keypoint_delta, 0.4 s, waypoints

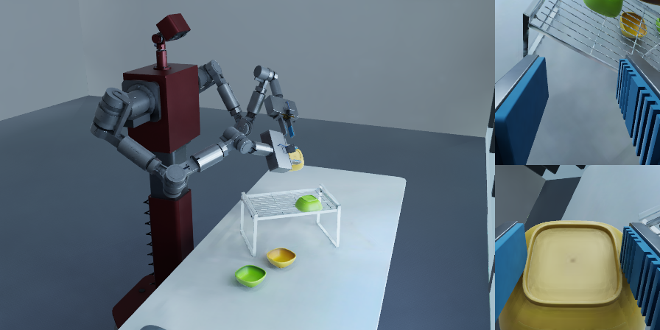R 180 613 1787, 63 35 69, 23 77 -59, 48. L 170 589 2003, 20 66 -72, -79 -33 -52, 34. Camera 939, 0 34 94, 100 0 0

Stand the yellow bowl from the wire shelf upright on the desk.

R488466494512490482483435549 L512487464482433468488427437
